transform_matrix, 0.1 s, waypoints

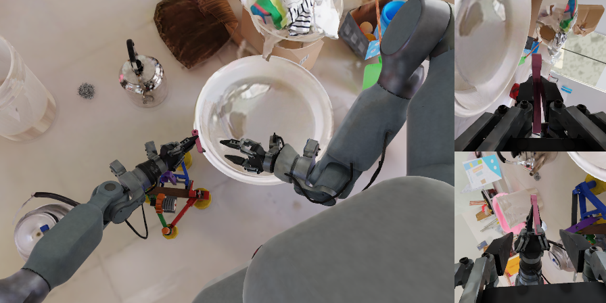R 369 -51 346, 70 61 -36, -44 -2 -90, 59. L 451 7 304, 30 -92 -25, 36 -14 92, 9. Camera 110 68 1198, 28 -14 -95, -44 -90 0
right matrix: 0.557 -0.439 0.705 0.369 -0.791 -0.022 0.612 -0.051 -0.253 -0.898 -0.359 0.346; gripper: 0.059
left matrix: 0.885 0.360 0.295 0.451 0.363 -0.137 -0.922 0.007 -0.291 0.923 -0.252 0.304; gripper: 0.009

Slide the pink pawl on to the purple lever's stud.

right matrix: 0.565 -0.428 0.705 0.369 -0.788 -0.029 0.615 -0.051 -0.243 -0.903 -0.354 0.346; gripper: 0.060
left matrix: 0.937 0.254 0.242 0.448 0.318 -0.325 -0.891 0.031 -0.148 0.911 -0.385 0.305; gripper: 0.000
